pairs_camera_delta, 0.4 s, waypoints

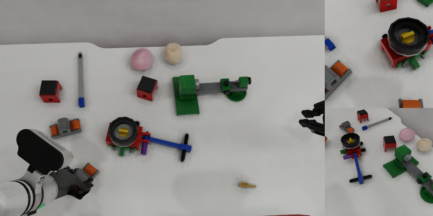R 297 21 666, -61 9 79, 41 -82 41, 17. L -184 158 737, 26 5 96, 82 52 -25, 34. Camera 796, 0 -45 -90

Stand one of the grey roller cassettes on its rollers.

R: position x=+0 y=+0 z=+0 rotation rx=+0.0 ry=+0.1 rz=+0.0 grip=-1 | L: position x=-2 y=+0 z=+5 rotation rx=+2.0 ry=-2.3 rz=-8.7 grip=-34
